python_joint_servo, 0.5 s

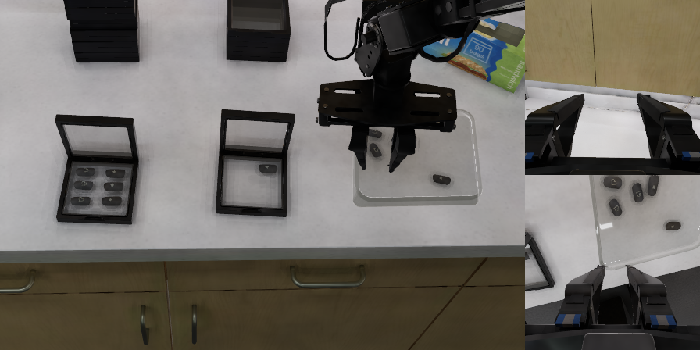R joints 5 37 13 -11 43 31, 402 -289 68, -5 -14 -99, -32 -94 15, 28. L joints 5 -57 66 1 -16 0, 292 313 487, 99 7 10, 7 -100 -2, 65. Camera 1 0 701, 53 -19 -83, -21 -97 9
right.servo_j([0.092, 0.654, 0.234, -0.199, 0.758, 0.543])
right.gripper.move(0.028)
left.servo_j([0.081, -0.994, 1.147, 0.014, -0.275, 0.005])
left.gripper.move(0.065)

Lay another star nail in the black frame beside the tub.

right.servo_j([-0.200, 0.703, 0.203, -0.087, 0.693, 0.282])
right.gripper.move(0.027)
